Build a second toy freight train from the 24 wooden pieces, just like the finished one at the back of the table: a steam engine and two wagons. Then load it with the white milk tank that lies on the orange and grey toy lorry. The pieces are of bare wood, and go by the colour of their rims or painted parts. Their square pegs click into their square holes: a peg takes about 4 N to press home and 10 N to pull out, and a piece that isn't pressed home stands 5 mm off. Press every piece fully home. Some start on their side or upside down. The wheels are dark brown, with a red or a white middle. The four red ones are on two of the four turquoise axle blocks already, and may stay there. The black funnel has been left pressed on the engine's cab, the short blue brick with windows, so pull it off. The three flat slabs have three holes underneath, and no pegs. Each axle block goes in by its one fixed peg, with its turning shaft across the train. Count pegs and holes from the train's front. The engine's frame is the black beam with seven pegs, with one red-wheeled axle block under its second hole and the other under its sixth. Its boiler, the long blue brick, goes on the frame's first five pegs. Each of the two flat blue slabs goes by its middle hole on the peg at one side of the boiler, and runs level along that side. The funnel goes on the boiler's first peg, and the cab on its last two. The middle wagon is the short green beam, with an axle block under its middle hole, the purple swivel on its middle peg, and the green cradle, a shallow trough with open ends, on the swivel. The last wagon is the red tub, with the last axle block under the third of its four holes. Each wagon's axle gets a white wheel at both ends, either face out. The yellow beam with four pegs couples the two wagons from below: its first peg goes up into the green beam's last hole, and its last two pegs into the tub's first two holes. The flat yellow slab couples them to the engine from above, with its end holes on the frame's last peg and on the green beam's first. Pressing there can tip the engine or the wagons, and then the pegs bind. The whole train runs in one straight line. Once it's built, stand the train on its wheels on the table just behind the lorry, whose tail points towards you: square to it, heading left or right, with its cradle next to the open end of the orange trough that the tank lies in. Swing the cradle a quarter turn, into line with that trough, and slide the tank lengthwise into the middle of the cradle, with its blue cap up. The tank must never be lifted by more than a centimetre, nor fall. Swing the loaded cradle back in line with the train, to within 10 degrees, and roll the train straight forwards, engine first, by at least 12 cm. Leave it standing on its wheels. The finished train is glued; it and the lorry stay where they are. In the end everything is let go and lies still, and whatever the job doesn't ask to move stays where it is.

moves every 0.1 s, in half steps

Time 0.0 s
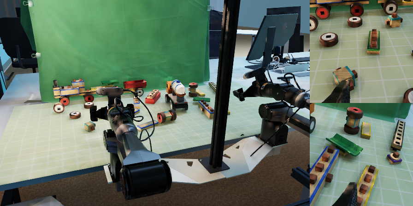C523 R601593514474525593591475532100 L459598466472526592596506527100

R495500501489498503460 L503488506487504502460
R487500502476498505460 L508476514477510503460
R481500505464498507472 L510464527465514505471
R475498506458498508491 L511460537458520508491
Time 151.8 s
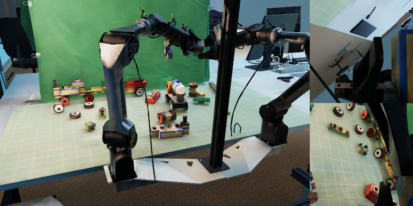C523 R547550511410534529500435576051 L548544506584539537498434575031

hold
hold
hold
hold
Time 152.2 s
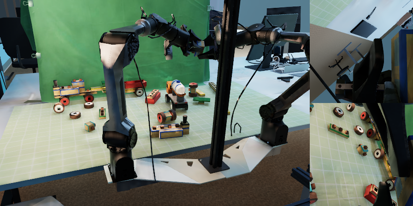C523 R547550511410534529500435576051 L548544506584540537498434575031

R515498495
R528494491
R524494491
R521492487
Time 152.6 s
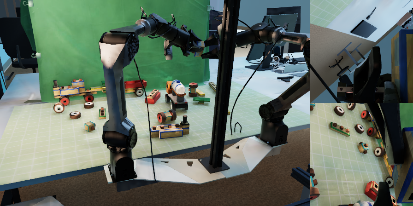C523 R551550510410534528499435576051 L548544506584540537499434575031

R520492489
R524490491
R518490492
R515492490
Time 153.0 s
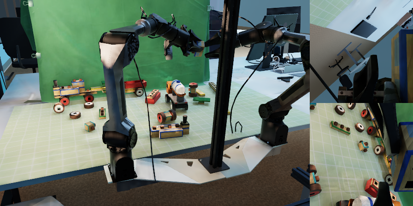C523 R554549509411534529499435576051 L548544506584540537499434575031

R514492492
R516490493
R516490493
R511492493
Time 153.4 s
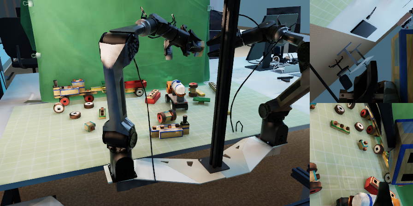C523 R557548509411534529500435576051 L548544506584540537498434575031

R506494494
R502496497
R499496497
R498496499
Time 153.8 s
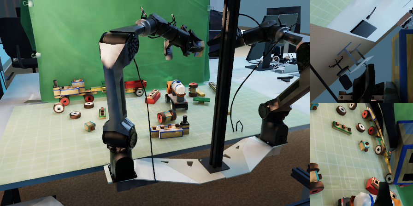C523 R557547508410534528499435576051 L548544506584540537498434575031

hold
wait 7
R516488523503512499500 L492512502509504508490
R533474547506524501500 L481524505519508516490
R547466562509532501500 L475534504525510521490
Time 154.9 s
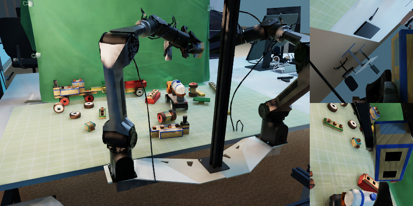C523 R560544512412533535505433574051 L547547506584541536504430571031

R554464566509534501500 L470536503527512525490
R547470555507530500500 L472528500524512523490
R548472549505528499500 L469530498529514526490
R552472549504528500500 L466534494532518528490
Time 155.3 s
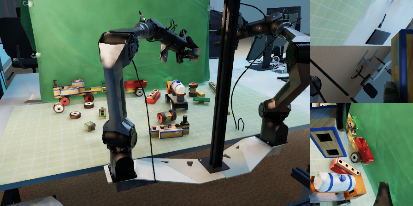C523 R567537520420529552518428567051 L544552507581546537517422561031

R541484538503522499500 L463542492536522533490
R522498522498510499500 L461544491535524535490
R507506508 L459544490535524535490
R503508506 L460544488535526535490
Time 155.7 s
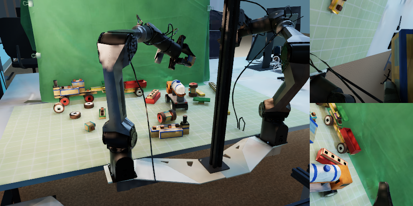C523 R571535523423528558522427565051 L539560506577552536537417542031

R503508506 L459544487534526534490
R503508506 L460542486534528534490
R503508506 L460542486532528533490
R503510506 L461542484532530533490
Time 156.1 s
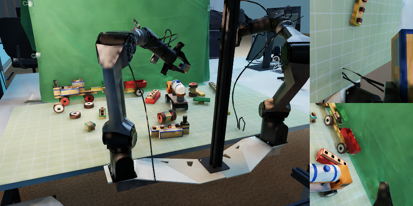C523 R571535523423528558522427565051 L533567504573559535555419521031

R503510506 L459544483532532533490
R501508505 L460544481532532533490
R502508504 L459542479530534532490
R502506504 L459542479529534531490
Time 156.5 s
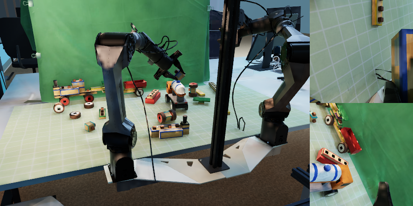C523 R571535523423528558522427565051 L527575502569564533569428497031

R502506504 L460540477529536531490
R502506504 L461540475527536530490
R502506504 L462540473527536530490
R500506504 L461542472525538528490
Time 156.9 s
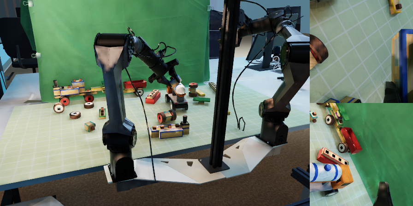C523 R571535523423529557522427565051 L522582499565570530576441473031

R500506504 L461540472525538528490
R501506505 L462540471525540528490
R501506505 L463540469523540527490
R501506505 L462540466522542526490
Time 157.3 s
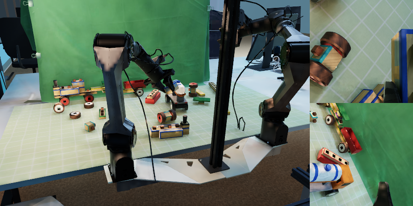C523 R571535523423529557522428565051 L516588495561575527575457450031

R502506504 L463538464521542524490
R502506504 L463538464521542524490
R502506504 L464538463521544524490
R501506503 L465538461519544523490
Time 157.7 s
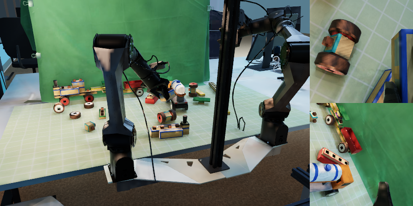C523 R571535523423529557522428565051 L511595490557579523565473429031

R501506503 L466536459517544522490
R501506503 L466536459517544522490
R501506505 L467536458517546519490
R501506503 L468536456517548519490
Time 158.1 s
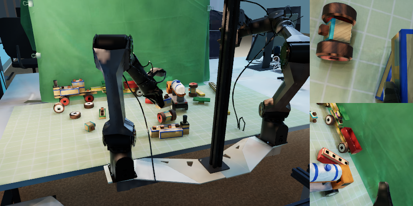C523 R571535523423529557522428565051 L506600485554583518548488413031

R501506503 L469534454515548518490
R502506504 L470534452515548518490
R501506505 L476536458511540513490
R501506503 L481536466507532511490
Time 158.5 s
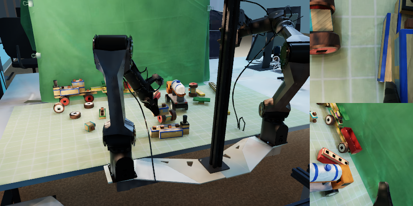C523 R571535523423529557522428565051 L503606479551585513527499404031

R501506503 L485530475503522506490
R502506504 L487528486501512505490
R502506504 L490526494501506503490
R501506503 L492526498
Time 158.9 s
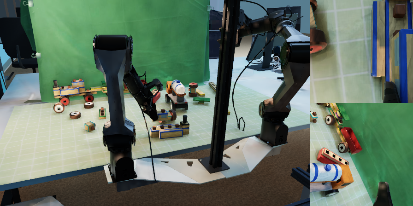C523 R571535523423529557522428565051 L502610476550586510518501402031

R501506503 L494524499
R501506503 L496518500
R501506503 L496518500
R502506504 L496518500
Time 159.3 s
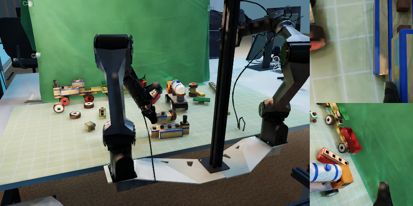C523 R571536523423529557522428565051 L501613476549586510518502402031

R502506504 L498516499
R501504503 L498512499
R501504503 L498508499
R501504503 L497506498
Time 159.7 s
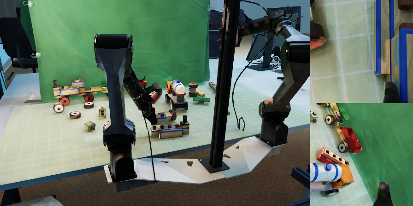C523 R571536524423529557522428566051 L501614477549586511518502402031

R501504503 L497504498
R501504503 L498504499
L499504497
L499504497
L497504498
L497504498
L497504498
L499504497
L499504497
L497504498
L497508494
L497512489
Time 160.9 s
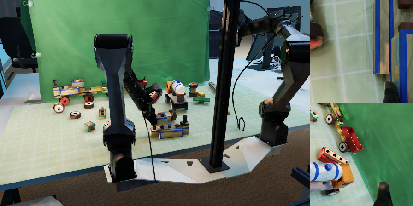C523 R571536524423529557522428566051 L501614476549586510518502402031

L497514489
L497510494
L497508498
L497508498
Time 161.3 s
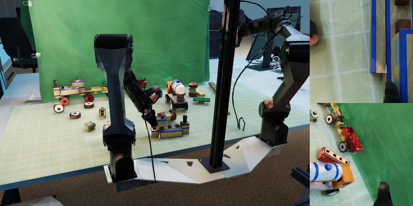C523 R571536524423529557522428566051 L501616475549586510518502402031

L497508498
L497508498
L497506498
L497504498
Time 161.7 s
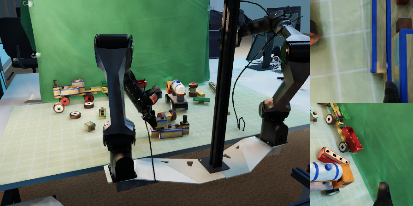C523 R571536524423529557522428566051 L501616475549586510518502402031

L497504498
L497504498
L497504498
L499504497
L499504497
L499504497
L498502499
L498502499
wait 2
L498504499
L498506499
L498506499
L498506499
L499508497
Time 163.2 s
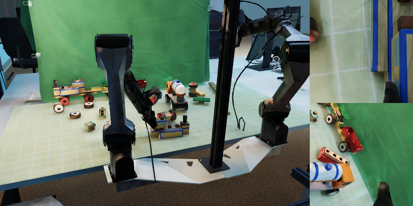C523 R571536524423529557522428566051 L501617475549586510518501402031

L498510496
L498510496
L497508494
L499506495
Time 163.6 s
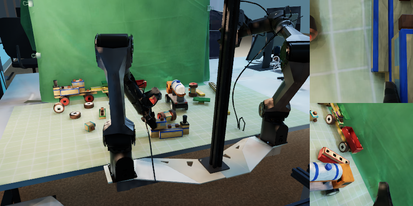C523 R571536524423529557522428566051 L501618475550586511519501402031

L498506496
L498506496
L499506495
L499504495
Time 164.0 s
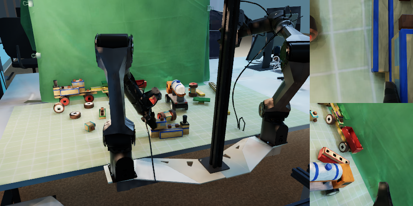C523 R571536524423529557522428566051 L501618475550586511519501402031

L499504495
L498504496
L498506496
L499504495
L499504495
L499506495
L498506496
L498506496
L498512492495502504490
L495518488493502505490
L493528484490502506490
L490536478489504507490
L488540472486502508490
L486544469486500508490
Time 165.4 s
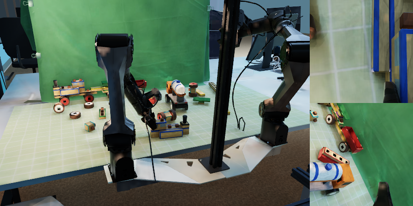C523 R571536524423529557522428566051 L501619475550586510519500402031

L488540470487500511490
L488534472488502512490
L487532474489506510490
L485532478489510510490
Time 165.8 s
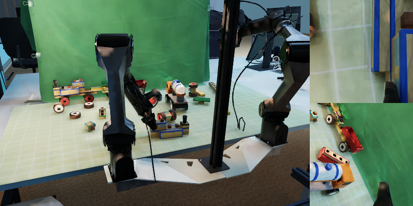C523 R571536524423529557522428566051 L501619475549587510520500402031

L485532478492510507490
L484532477492510502490
L486534473491508504490
L489532475493504505490
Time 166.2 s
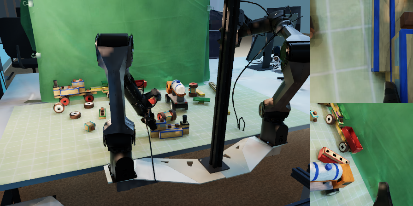C523 R571536524423529557522428566051 L500619475550586509518500402031

L493522484494500506490
L498510492497498505490
L498504499500500504490
L501500503501502503490
L500494500501500503490
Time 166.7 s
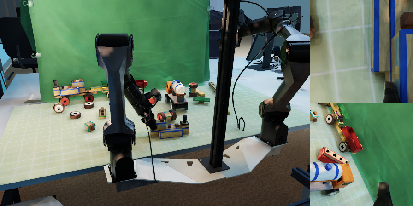C523 R571536524423529557522428566051 L500619475550586509518500402031

L501488498499498502490
L500486500
L499484502
L501486503
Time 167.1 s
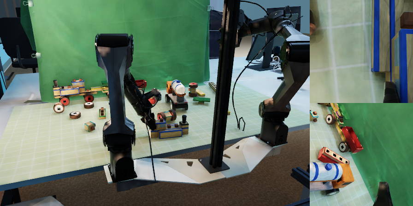C523 R571536524423529557522428566051 L500619475549587509520499402031

L501486503
L503486502
L503486502
L502488501
L503488502
L504486500
L504486500
L504488500
L503488499
L503488499
L503488502
L504488500
L504484500
L504482500
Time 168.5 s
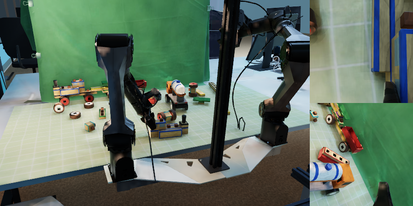C523 R571536524423529557522428566051 L500619475549587510521499402031

L504480500
L504480500
L503482499
L503484499
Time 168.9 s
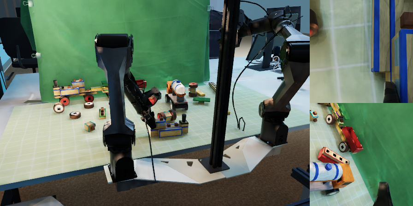C523 R571536524423529557522428566051 L500618475549587510520499402031

L503486499
L503486502
L503486502
L502488501
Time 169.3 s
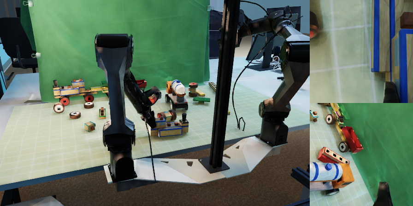C523 R571536524423529557522428566051 L500617475549587510520500402031

L503492499
L503492499
L503492499
L503492499
L503492499
L503492499
L502494501
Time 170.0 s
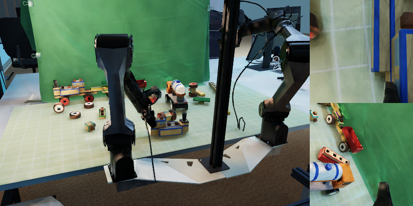C523 R571536524423529557522428566051 L500616475549587510520500402031

L502496501
hold
hold
hold
R493510500487500502540 L500506500
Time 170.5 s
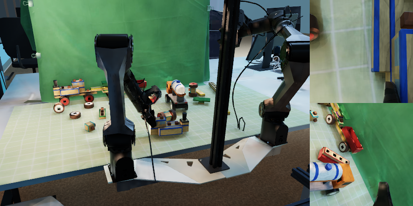C523 R571536524423530557522429566058 L500616475549587509519500402031

R485520503475498504540 L500514500
R479528509460498505535 L500522500
R477530512456500504515 L500528500
R475530511452504502505 L500524500
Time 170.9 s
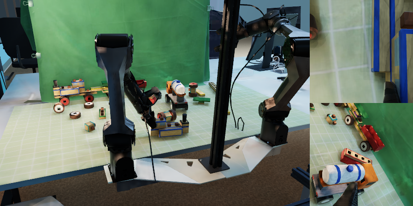C523 R568541525422538549522442579099 L500617475549587509519500402031

R473532510451504501500 L500518500
R472532512452506500500 L500512500500500500522
R471534511452508500500 L501512498500500500522
R468538507452510495500 L501512498500498500515
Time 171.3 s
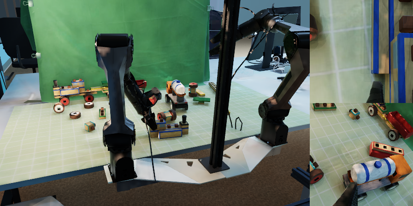C523 R563549526423553536523471593099 L500618476549586510518500402051

R466538506453510493500 L499512497
R465540508454514492500 L497512498
R464538507455514490500 L497514498
R460542505456516488500 L487496495
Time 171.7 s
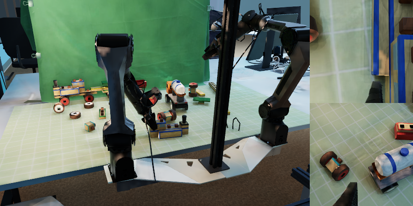C523 R558557527427564525527494596099 L501618476550586510518500402052

R458542505458518485500 L478480494
R455546502459520483500 L470466492
R453546501463524481500 L466458492
R450548499464526479500 L455460502499492502500
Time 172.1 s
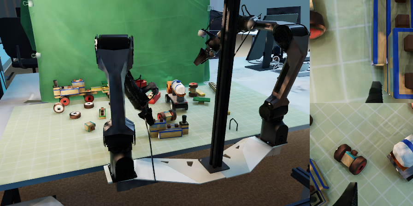C523 R549567526438577512538517591099 L497612475550586511519501402052

R446550497467528476500 L446460510502484501500
R443548495472530477500 L432464521504474500500
R442548492476530477500 L427466527506470501500
R456532495485524482500 L440476520506474501500
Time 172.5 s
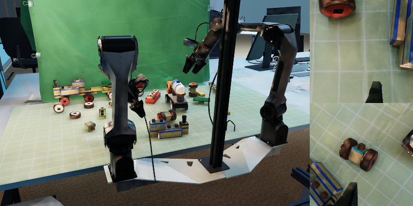C523 R540577524452587505554525580099 L487605479548585520532505405052

R453532493489524482500 L447480515505478503500
R446534489492526482500 L449484512503478502500
R453530489493524484500 L456486512503482502500
R450534487496526484500 L471494506502488501500
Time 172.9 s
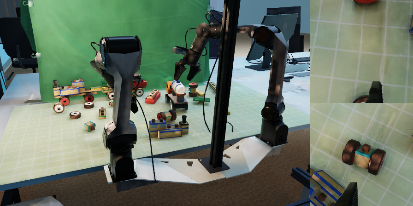C523 R532585521463593504567524571099 L479601481545585528542508409052

R444534481497528485500 L486500501
R442534480500530484500 L492504498
R442536476504530486500 L494504499
R442536473507530488500 L494504499
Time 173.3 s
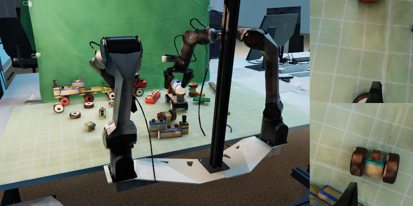C523 R524592518473596507578518560099 L479601481544585529543508410052

R439538469509530489500 L496506500
R456522481507522495500 L496506500
R466530483507516495500 L496506500
R473542482506514494500 L496504500
